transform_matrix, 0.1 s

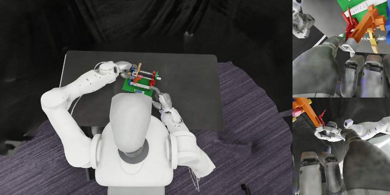R 355 -83 161, 50 84 -20, -81 37 -45, 45, tips -43 -72 199, -39 -125 198, -17 -77 100, 3 -78 93, 23 -84 83. L 485 8 166, -17 -51 -84, 98 -21 -7, 25, tips -44 78 197, -43 114 198, -20 75 101, 1 77 96, 18 80 85. Camera -9 -42 1240, 30 -2 -95, -2 -100 1
right matrix: 0.306 -0.809 0.502 0.355 -0.391 0.374 0.841 -0.083 -0.868 -0.453 -0.202 0.161; gripper: 0.045; thumb: -0.043 -0.072 0.199; index: -0.039 -0.125 0.198; middle: -0.017 -0.077 0.100; ring: 0.003 -0.078 0.093; little: 0.023 -0.084 0.083
left matrix: 0.136 0.976 -0.170 0.485 0.835 -0.205 -0.510 0.008 -0.533 -0.073 -0.843 0.166; gripper: 0.025; thumb: -0.044 0.078 0.197; index: -0.043 0.114 0.198; middle: -0.020 0.075 0.101; ring: 0.001 0.077 0.096; little: 0.018 0.080 0.085

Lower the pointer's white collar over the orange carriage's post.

right matrix: 0.306 -0.810 0.501 0.354 -0.391 0.373 0.841 -0.083 -0.868 -0.453 -0.203 0.161; gripper: 0.046; thumb: -0.043 -0.073 0.199
left matrix: 0.137 0.976 -0.169 0.485 0.834 -0.206 -0.511 0.007 -0.534 -0.071 -0.843 0.164; gripper: 0.000
